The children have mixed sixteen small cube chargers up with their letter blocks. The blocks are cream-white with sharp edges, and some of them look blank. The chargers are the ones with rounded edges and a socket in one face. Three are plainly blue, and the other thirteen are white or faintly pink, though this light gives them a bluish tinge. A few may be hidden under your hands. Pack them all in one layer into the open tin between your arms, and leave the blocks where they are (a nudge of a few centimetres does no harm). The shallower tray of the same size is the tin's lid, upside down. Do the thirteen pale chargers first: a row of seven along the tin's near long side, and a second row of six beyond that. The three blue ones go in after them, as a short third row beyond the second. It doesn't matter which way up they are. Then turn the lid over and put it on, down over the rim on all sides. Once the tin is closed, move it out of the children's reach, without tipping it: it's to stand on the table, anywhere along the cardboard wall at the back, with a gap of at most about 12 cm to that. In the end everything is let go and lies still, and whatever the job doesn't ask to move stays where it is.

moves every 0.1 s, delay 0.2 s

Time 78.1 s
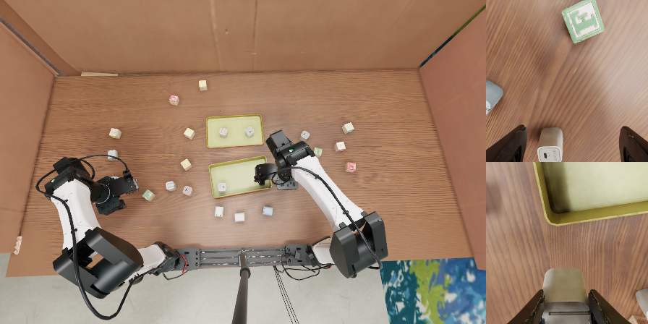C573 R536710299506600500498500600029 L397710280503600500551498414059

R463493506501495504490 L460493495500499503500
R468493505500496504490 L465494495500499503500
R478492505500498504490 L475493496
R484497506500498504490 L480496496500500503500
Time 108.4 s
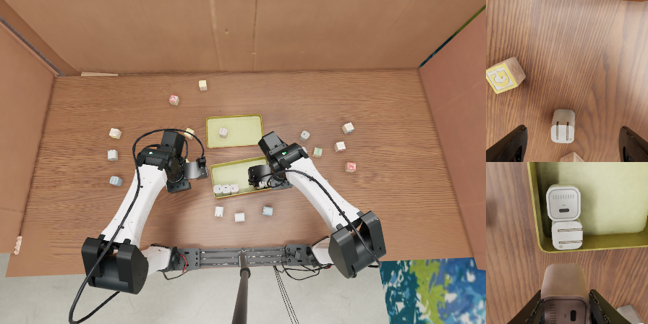C573 R530710300503600504488496599030 L450708296500600503525503403058

R468492501 L474505497496503500500
R468493500500502502490 L482511496495504500500
R467494499499501502490 L487516496495504500500
R463495499 L487520495495503500500
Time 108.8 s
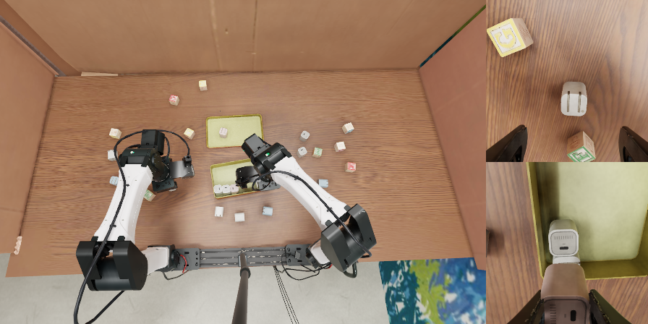C573 R521710299503600504486497599029 L440708297499600503526503404058

R467495499499501502490 L489520497495502500500
R475494499499502502490 L492516497495502500500
R481498502499501503490 L495512498495501500500
R486502503499501503490 L498509498496501500500
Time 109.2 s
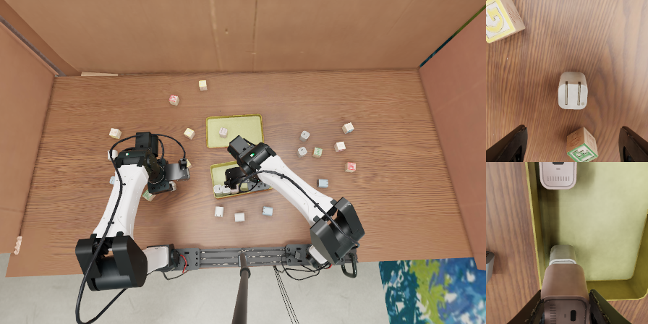C573 R512710299505600502485499599029 L435711295499600501524501403058

R487504503499500503490 L499508499497501500500
R487503503498500503490 L500507499497501500500
R486503504499500504490 L500507498496500500500
R486503505499499504490 L500507499496500500500
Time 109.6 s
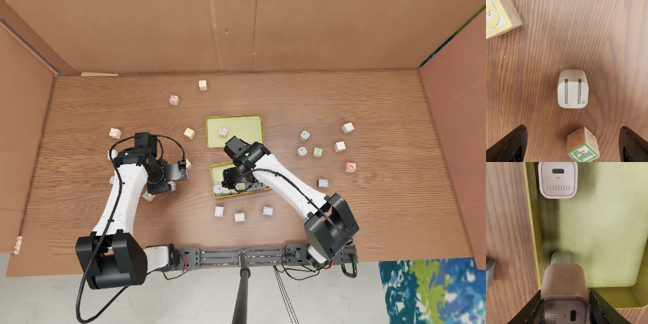C573 R511712298506600500485501599029 L434712295499600501523501403058

R486503506500499505490 L500505499
R487500505500499504490 L500502500
R488498504500499504490
R489497503500499504490
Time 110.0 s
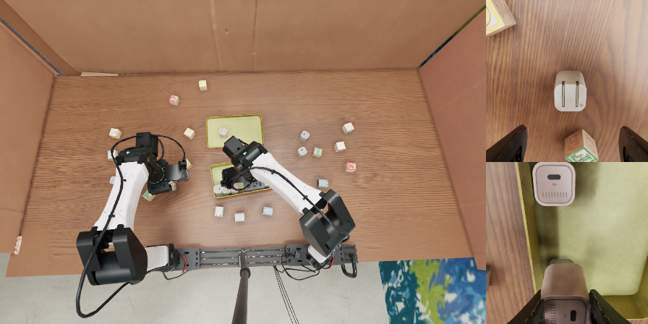C573 R510715299506600499485502599029 L434714295499600498523498403058

R489495503500499504490
R489495503500499504490
R489495503500499504490 L500499502
R492496502500499503490 L500499502
